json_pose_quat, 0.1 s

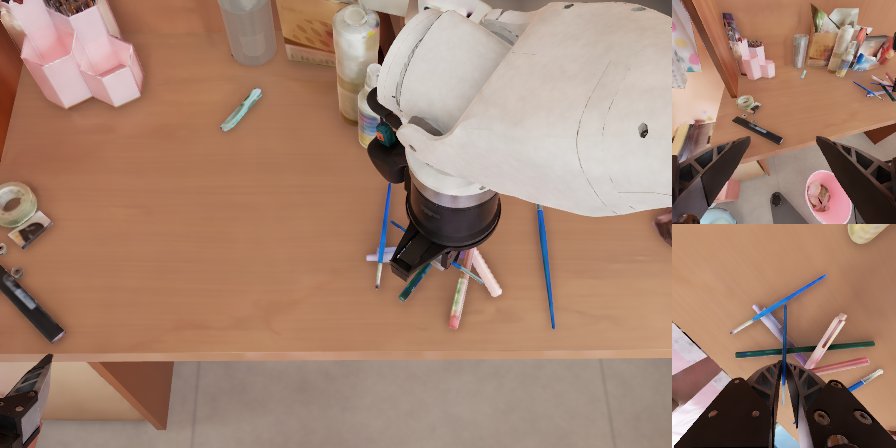R 468 -79 37, -2 -2 -100, 77 -63 0, 4. L 352 307 99, 78 -21 -59, -26 -97 -1, 80. Camera 153 1 703, 47 4 -88, 1 -100 -4
{"right": {"position": [0.468, -0.079, 0.037], "rotation": [0.005, 0.904, 0.428, -0.015], "gripper": 0.004}, "left": {"position": [0.352, 0.307, 0.099], "rotation": [0.057, 0.884, -0.118, 0.448], "gripper": 0.080}}

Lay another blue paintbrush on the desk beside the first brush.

{"right": {"position": [0.469, -0.079, 0.054], "rotation": [0.001, 0.906, 0.424, -0.003], "gripper": 0.001}}
